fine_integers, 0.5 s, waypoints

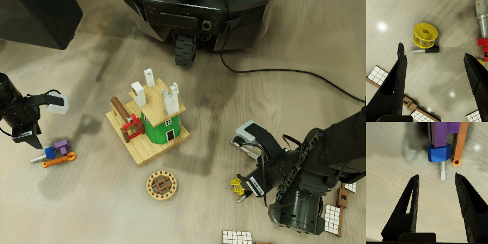R 272 -279 77, 2 0 -100, 82 57 1, 41. L 252 259 105, -25 -26 -93, -77 63 3, 62. Camera 516 163 642, -56 -14 -82, -25 97 0
27160,-27898,7741,14539,27619,89,4058,25173,25940,10494,12009,-25215,1874,6153

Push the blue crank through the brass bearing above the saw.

27423,-27294,6049,13018,28501,-53,4009,25730,24375,7369,7855,-26390,1676,6115
